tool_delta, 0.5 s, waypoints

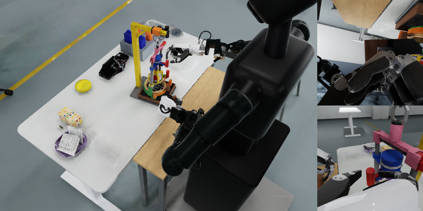R 54 881 988, -79 22 -58, -59 0 81, 27, tips -15 120 192, -16 174 200, -26 128 150, -48 134 143, -69 139 137. L 85 979 825, 47 24 85, -88 20 43, 19, tips 57 137 190, 60 179 201, 60 135 146, 80 139 136, 101 145 128. Camera 1143, 0 78 62, 100 0 0

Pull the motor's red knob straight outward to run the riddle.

R499502468500500500506t500501500i500499500 L500500500500500500481t500499500i500499500
